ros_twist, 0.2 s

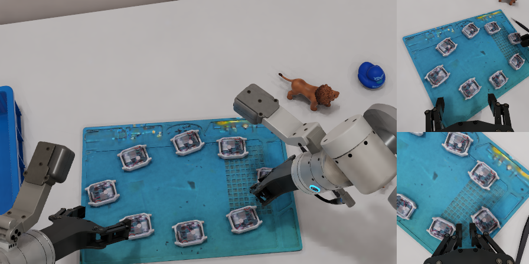R 478 -70 49, 28 32 -90, 62 -78 -8, 12. L 442 170 86, 48 -50 -72, -47 -84 27, 72. Camera 126 76 911, 47 -7 -88, -14 -99 0

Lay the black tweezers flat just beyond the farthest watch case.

right_twist: {linear: {x: 0.014, y: -0.143, z: -0.003}, angular: {x: -0.19, y: 0.18, z: -0.32}}
right_gripper: {position: 0.020}
left_twist: {linear: {x: 0.000, y: 0.002, z: 0.000}, angular: {x: 0.02, y: -0.01, z: -0.01}}
left_gripper: {position: 0.072}
